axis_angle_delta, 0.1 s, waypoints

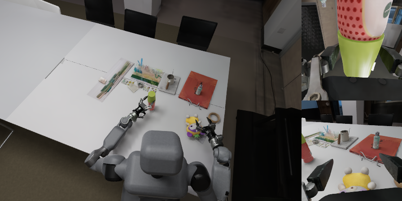R 423 -324 222, 93 28 -26, 29 -95 3, 88. L 609 67 167, 76 -63 14, 64 77 0, 70. Camera -130 38 1289, 54 2 -84, 8 -100 2

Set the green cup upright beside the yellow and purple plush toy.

left position: 0.0 0.0 1.5; rotation: 0.85 -0.51 -0.15 0.6; gripper: 6.3
